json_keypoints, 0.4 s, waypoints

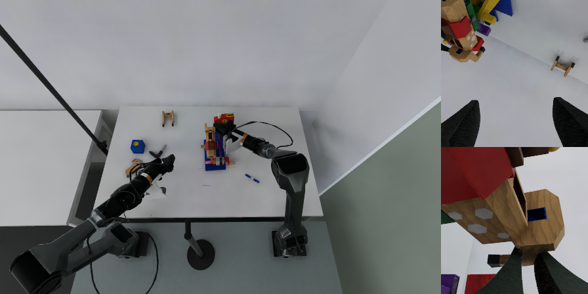R 456 -30 158, 52 85 -6, 10 1 99, 15. L 263 163 216, 82 -30 -48, 2 86 -51, 65. Camera -120 -36 980, 50 -1 -87, 0 -100 1
{"right": {"points": [393.7, -132.1, 165.9, 453.8, -29.9, 140.9, 457.4, -29.4, 175.5]}, "left": {"points": [164.3, 199.0, 272.9, 264.1, 199.3, 193.9, 262.3, 126.0, 237.1]}}

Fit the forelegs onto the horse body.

{"right": {"points": [394.2, -131.4, 159.5, 454.7, -28.8, 141.8, 456.8, -28.5, 161.7]}, "left": {"points": [164.2, 199.0, 272.8, 264.1, 199.3, 193.7, 262.2, 125.8, 237.1]}}
